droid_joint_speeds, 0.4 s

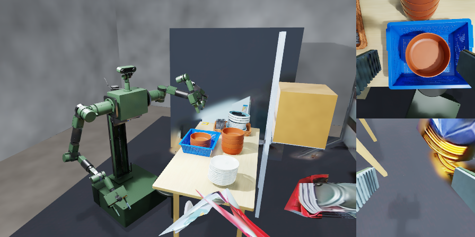R joints 79 -77 -86 -94 18 37 -3, 486 -400 -236, 73 1 -68, -2 -100 -3, 86. L joints -166 -64 140 -124 -68 132 -96, 545 348 312, 39 14 -91, 34 -94 0, 86. Torso joints 560. Base. Head 0 10. Camera 1595 -1100 888, -62 70 -34, 75 66 0

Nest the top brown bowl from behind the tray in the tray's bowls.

[0.00, 0.00, 0.00, 0.00, 0.00, 0.00, 0.00, 0.00, 0.00, 0.00, 0.00, 0.00, 0.00, 0.00, 0.00, 0.00, 0.000, 0.019, 0.001, -0.032, 0.00, 0.00]
